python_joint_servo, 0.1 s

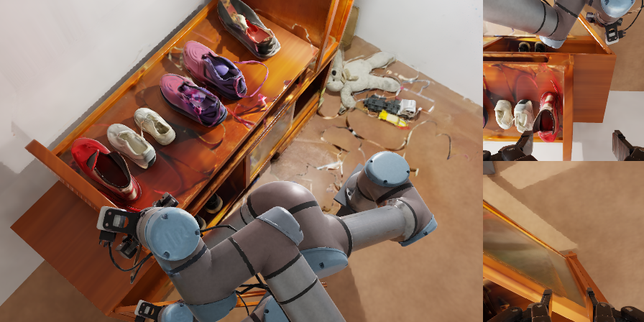R joints 151 -34 84 -155 -100 70, 302 458 451, 29 13 -95, 14 97 17, 41. L joints 72 -127 111 -102 -82 -15, 367 311 1001, 49 -1 -87, 0 100 -1, 88. Camera 45 376 1871, 25 -33 -91, -79 -61 0
right.servo_j([2.628, -0.597, 1.472, -2.702, -1.751, 1.215])
right.gripper.move(0.041)
left.servo_j([1.262, -2.222, 1.943, -1.778, -1.432, -0.262])
left.gripper.move(0.088)

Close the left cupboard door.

right.servo_j([2.708, -0.482, 1.377, -2.553, -1.901, 1.308])
right.gripper.move(0.040)
